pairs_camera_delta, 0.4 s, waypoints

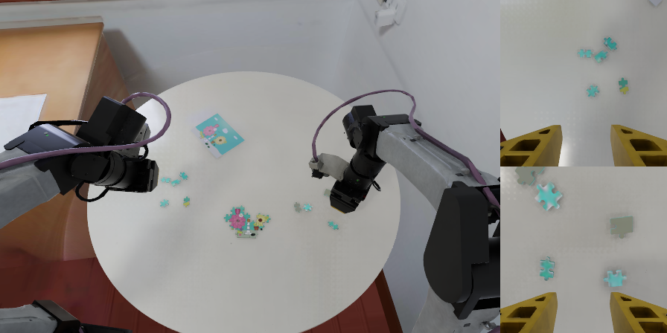R 218 74 725, -7 55 83, 53 -69 50, 38. L -227 21 638, 2 13 99, 100 6 -3, 33. Camera 704, 0 -57 -82

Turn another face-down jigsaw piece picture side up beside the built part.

R: position x=-4 y=-26 z=+22 rotation rx=-10.9 ry=+18.2 rz=-16.5 grip=+1 | L: position x=+0 y=+0 z=+0 grip=+1
